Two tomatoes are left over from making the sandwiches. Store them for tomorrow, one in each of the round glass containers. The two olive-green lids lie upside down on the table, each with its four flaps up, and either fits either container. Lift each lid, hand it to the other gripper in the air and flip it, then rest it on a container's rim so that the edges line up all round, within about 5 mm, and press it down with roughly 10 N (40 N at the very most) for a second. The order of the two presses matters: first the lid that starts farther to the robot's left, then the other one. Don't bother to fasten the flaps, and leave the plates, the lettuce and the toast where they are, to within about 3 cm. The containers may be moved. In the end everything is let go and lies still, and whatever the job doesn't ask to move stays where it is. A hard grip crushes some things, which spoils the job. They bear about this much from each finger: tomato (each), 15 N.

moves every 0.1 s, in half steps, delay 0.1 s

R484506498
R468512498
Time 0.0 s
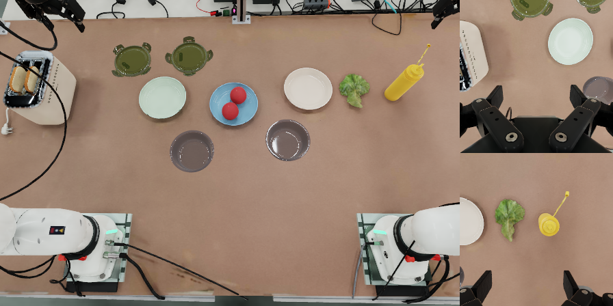C571 R646663395500600495600500491088e635592280 L379655396501600496599498489088e372591279

R442520493
R420528493504500500500
R406530491
R402530485
R402528479506502500500
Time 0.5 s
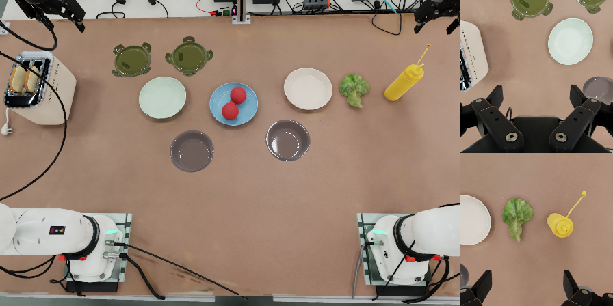C571 R635668396500600495600500493088e633592280 L379655396501600496599498489088e372591279

R432514479506502500500
R434512477506502500500
R432512475506504500500
R420518475506504500500
R434514477506502500500
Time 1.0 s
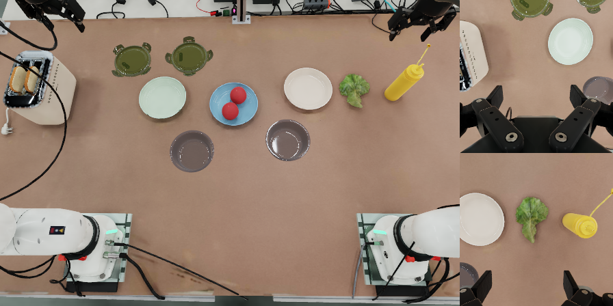C571 R620674394500600496600499494088e631592279 L379655396501600496599498489088e372591279

R430516477
R428516477
R418518477506504502500
R434512479506504502500
R432514481506502502500
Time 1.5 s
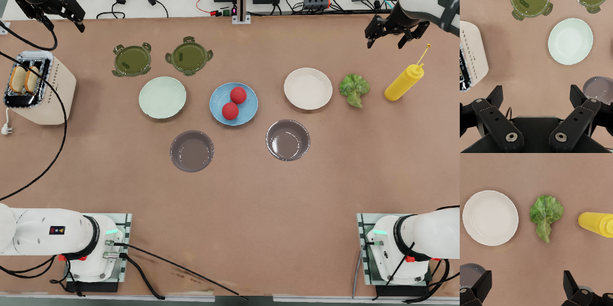C571 R604679392500600498600499495088e629592278 L379655396501600496599498489088e372591279

R428516481
R418520481
R434516483
R428520485504504500500
R426524489
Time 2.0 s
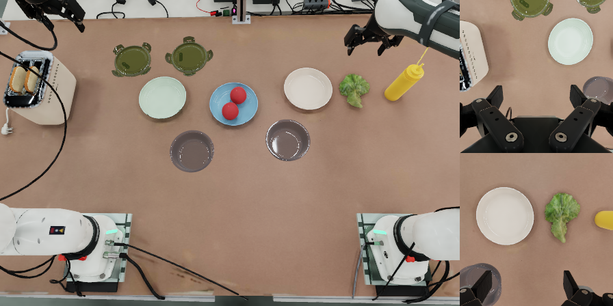C571 R592683390500600499600500495088e627592278 L379655396501600496599498489088e372591279

R416528491504502500500
R432524495
R430528497
R428528497504502500500
R420532497
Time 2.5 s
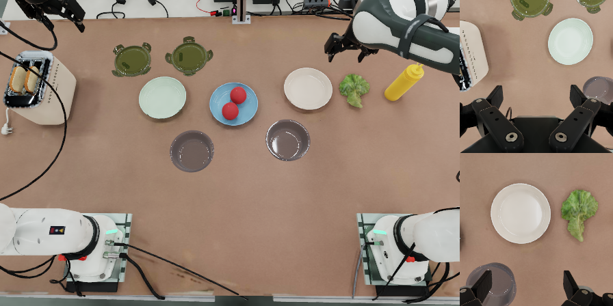C571 R578688387499600500600501496088e624592279 L379655396501600496599498489088e372591279

R436524499
R432526499
R428526501504502496500
R418528503506502496500
R432520505506502496500
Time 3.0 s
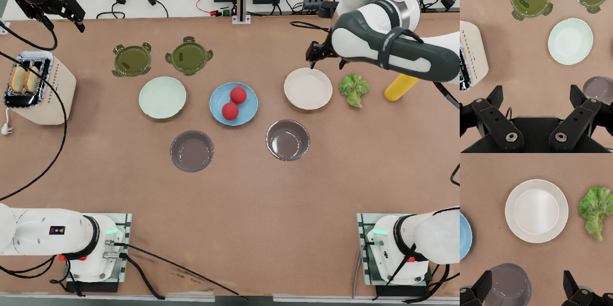C571 R565693385499600502600501496088e621594283 L379655396501600496599498489088e372591279

R428522505
R424522507
R414526507504502498500
R430520509
R426524507
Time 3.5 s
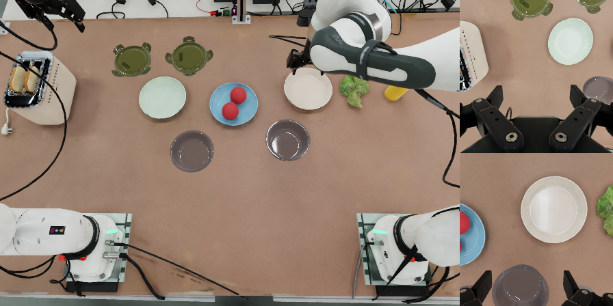C571 R552698383500600503600500496088e618595286 L379655396501600496599498489088e372591279

R422524507504502500500
R412526507506502500500
R428520507
R424522507
R420524507504500498500
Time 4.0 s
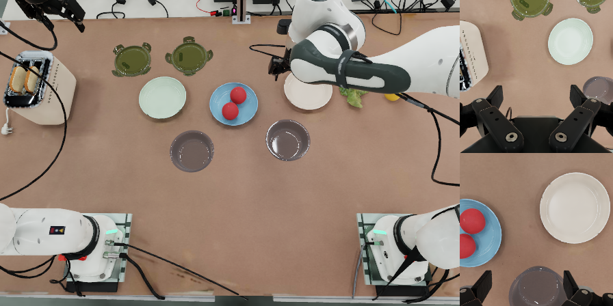C571 R539703382500600504600501497088e613599292 L379655396501600496599498489088e372591279

R410526507
R426522509
R420524507
R418524509506502500500
R408526507506502500500
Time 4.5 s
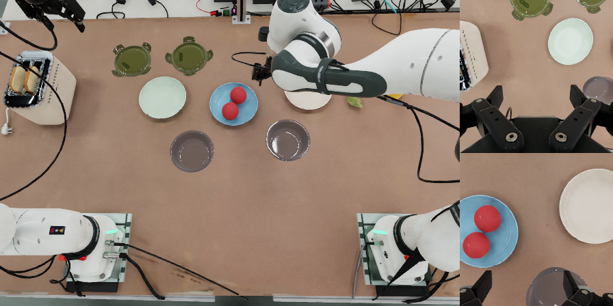C571 R526708381500600505600500498088e607603296 L379655396501600496599498489088e372591279

R424520507
R420524505
R418524507
R408528507506502498500
R426522507
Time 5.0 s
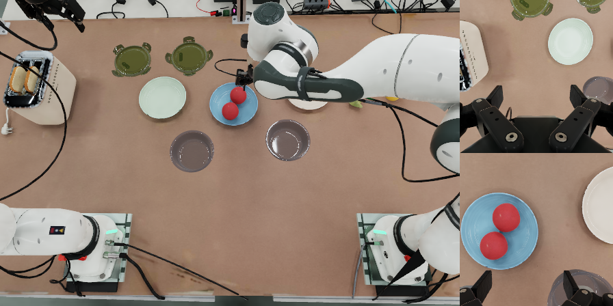C571 R512713380500600507600501498088e600609301 L379655396501600496599498489088e372591279

R424528505
R422532507
R418538507
R436530509
R442544511504502498500
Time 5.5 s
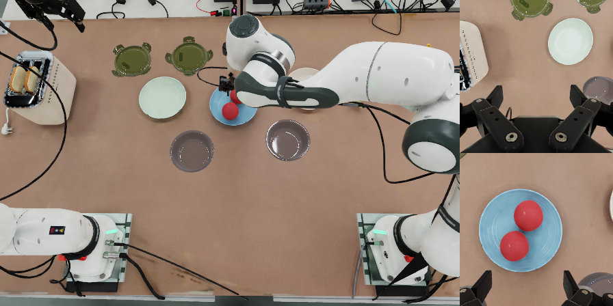C571 R497720378499600508600501499088e592617305 L379655396501600496599498489088e372591279

R450554515504502496500
R460548516504502498500
R466552516504504498500
R474550518506504498500
R480546518506504500500
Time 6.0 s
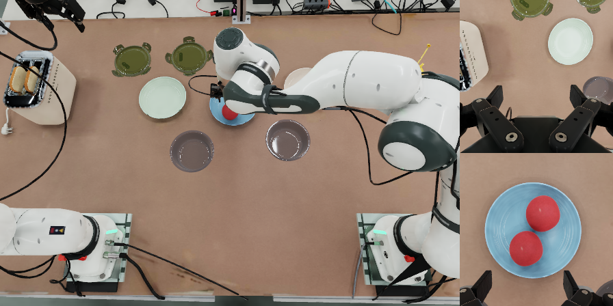C571 R492729378500600508600500499088e586625308 L379655396501600496599498489088e372591279

R482540518506502500500
R484524516
R488518516
R488514514
R490514514
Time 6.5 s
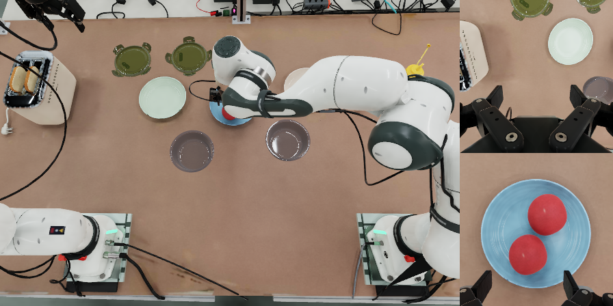C571 R490736379500600508600500499088e584629309 L379655396501600496599498489088e372591279

R490516514
R490518514
R490518514
R490514512
R490508512
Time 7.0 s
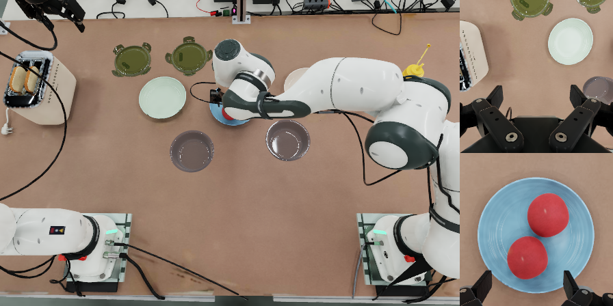C571 R490739379500600508600500499088e583630310 L379655396501600496599498489088e372591279

R490502512
R490498512506504500500
R490496512506504500500
R492498508
R494500506
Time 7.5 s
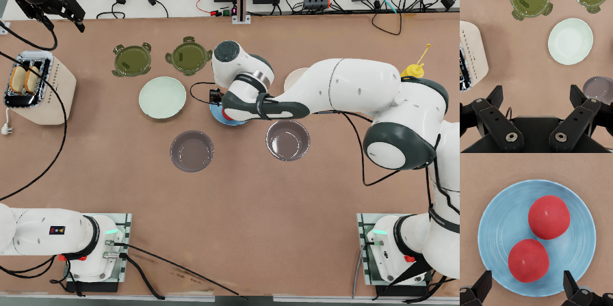C571 R490740380500600510600500498088e583631310 L379655396501600496599498489088e372591279

R496502504
hold
hold
hold
hold
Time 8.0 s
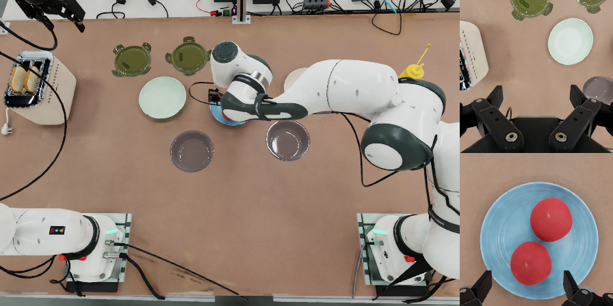C571 R489740381500599511600500498088e582632310 L379655396501600496599498489088e372591279

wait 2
R502522500
R502542502
R502542502
R502550502
R502546502
R500540504
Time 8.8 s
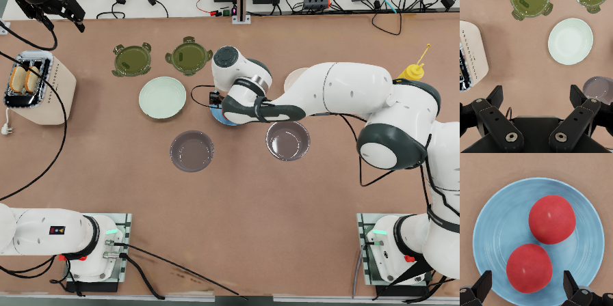C571 R489747381500599510600500498088e581635311 L379655396501600496599498489088e372591279

R500532504
R498526504
R498522504
R498520504
R498520504
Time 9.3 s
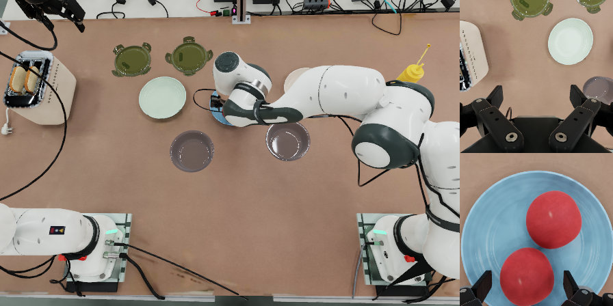C571 R490752381500599510600500498088e580638312 L379655396501600496599498489088e372591279

R498520504
R498518502
R496512502
R496506502
R498502502
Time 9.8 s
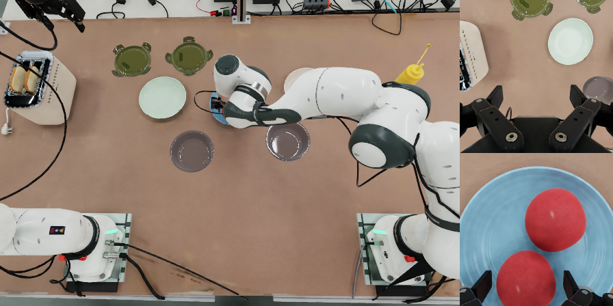C571 R490756381500599510600500498088e580640313 L379655396501600496599498489088e372591279

hold
hold
hold
R500502500500500500475
R498502500500500500475
R500502500500500500476
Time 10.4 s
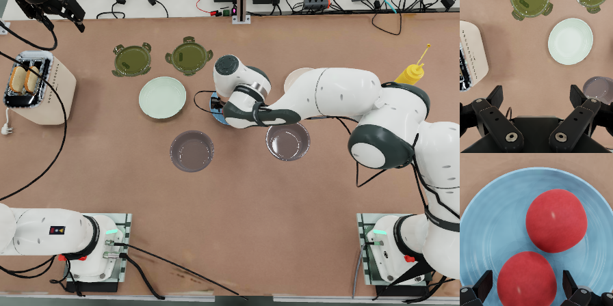C571 R489756382500599511600500498079e579640312 L379655396501600496599498489088e372591279

R500500500500500500492
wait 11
R500476500
R500450500
R500416498
R502386496
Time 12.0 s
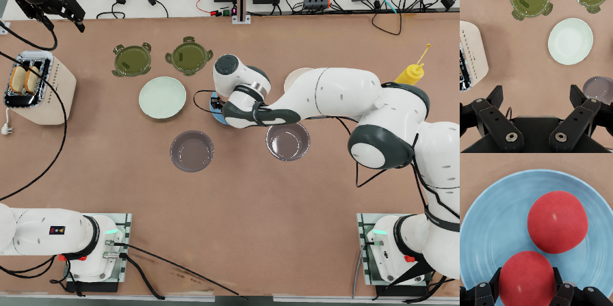C571 R489754383500599511600500498063e580638312 L379655396501600496599498489088e372591279

R496364482498494498500
R490356468496488498500
R477378444496476498500
R465402428494466500500
R467432428494466500500
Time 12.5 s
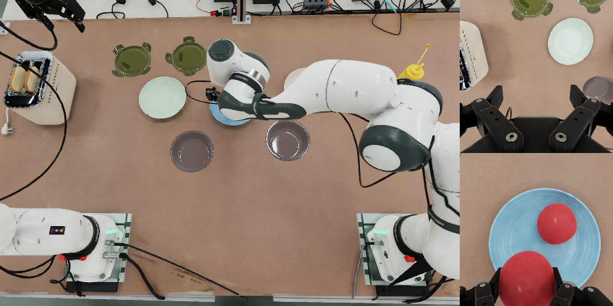C571 R486736381500599513600500502063e581632309 L379655396501600496599498489088e372591279

R465456420494462498500
R463470418496460498500
R469476426496462498500
R465476424498460498500
R463476422498456498500
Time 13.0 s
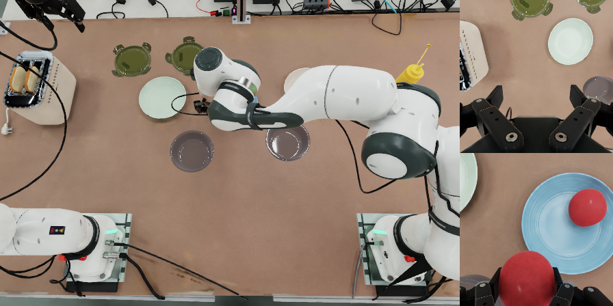C571 R476732368497599511597500523063e579630305 L379655396501600496599498489088e372591279

R469478432500460498500
R463478428500458498500
R461480428500456498500
R463482434498460498500
R459484432498458498500
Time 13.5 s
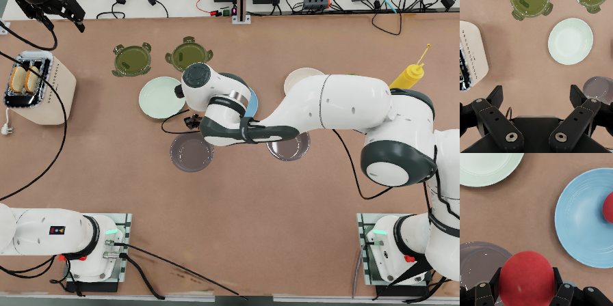C571 R467731355495599510589500545063e577630302 L379655396501600496599498489088e372591279

R455488430498456498500
R457488440498460500500
R457494444498464500500
R460498454500468500500
R462500462500470500500
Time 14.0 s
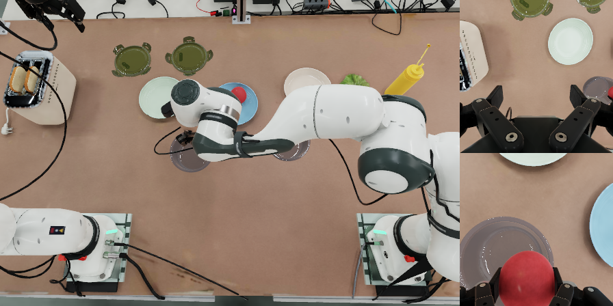C571 R460731342494599508578500563063e574631299 L379655396501600496599498489088e372591279

R466500468498474500500
R472496476498480500500
R480498486498484500500
R486500492498488500500
R490502496498490500500
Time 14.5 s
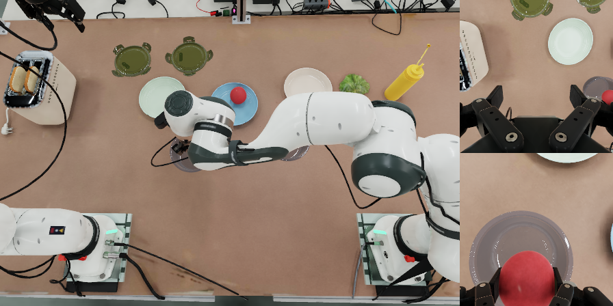C571 R456734337493599508571499570063e571634298 L379655396501600496599498489088e372591279

R490502496498490500500
R490502494500490500500
R488502494500490502500
R488498494500492502500
R486492496498492502500
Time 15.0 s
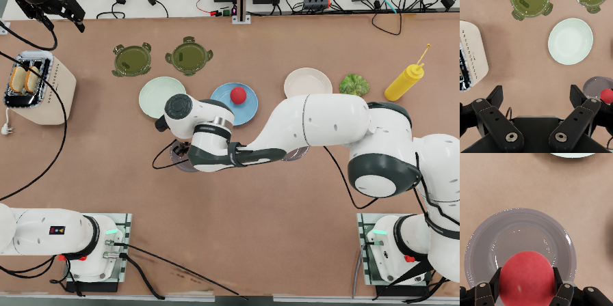C571 R456738336494600508570499572063e570636298 L379655396501600496599498489088e372591279

R488486498500492502500
R488484498500492502500
R488482498500492502500
R490484498498492502500
R492486498498494502500
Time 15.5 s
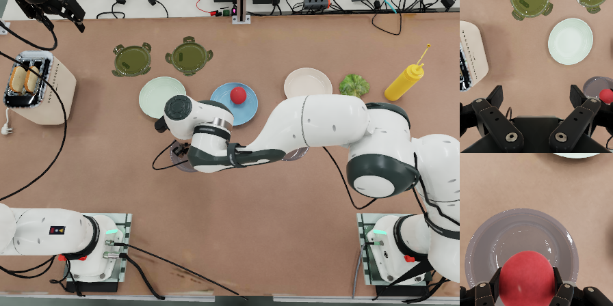C571 R455738336494599508569499573063e570637298 L379655396501600496599498489088e372591279

R496490498
R500496498
R504500498
R504502498
R504502498
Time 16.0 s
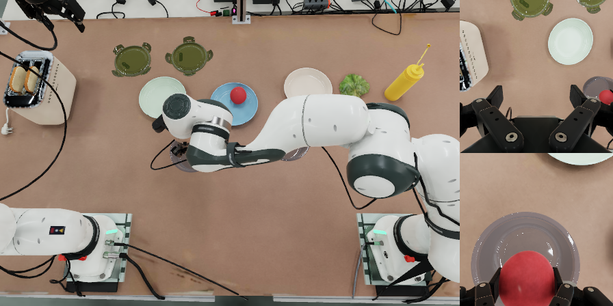C571 R454736336493599508567499574063e570636298 L379655396501600496599498489088e372591279

hold
hold
hold
hold
hold
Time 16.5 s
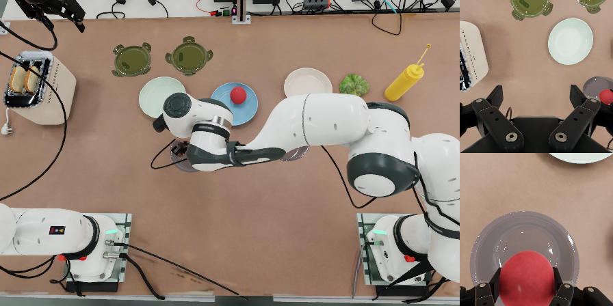C571 R454736336493599507567500574063e570637299 L379655396501600496599498489088e372591279

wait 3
R498520498
R496538498
R492558500
R486572502
R480576506502498502500
R476576510504498504500
R476566512506498504500
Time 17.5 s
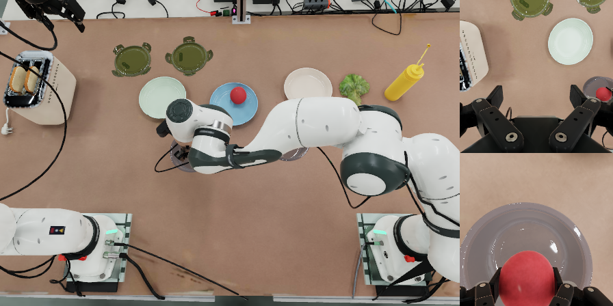C571 R455747335494600504567501574063e568642300 L379655396501600496599498489088e372591279

R476556512508498504500
R478534512508498502500
R482514512510498502500
R482502512510498502512
R486500512510498502512
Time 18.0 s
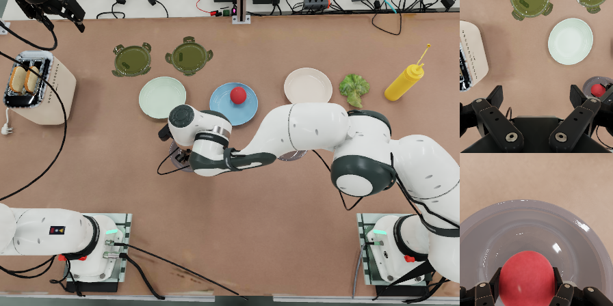C571 R453755335493600503567502574064e566648300 L379655396501600496599498489088e372591279

R488502512508498502511
R492504512508498500500
R494506510508498500500
R494506506
R496506502
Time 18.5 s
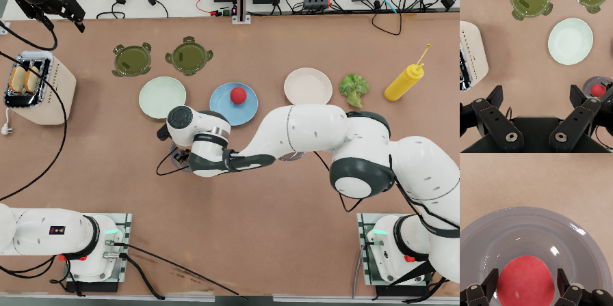C571 R452755336493600506566500575075e566648300 L379655396501600496599498489088e372591279

hold
hold
hold
R504472498 L502512506500494498489
R506446496 L504524512498488496489
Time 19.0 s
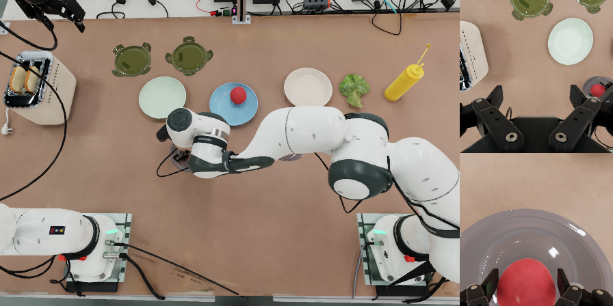C571 R452755336492599507565499576075e565648299 L379655396501600496599498489088e372591280

R510418492 L506544522496478492490
R516396486 L508558532496470488500
R522398482 L510558532496470488500
R534396484496504496513 L510564536496468486500
R544400486494508496513 L512568538496464484500
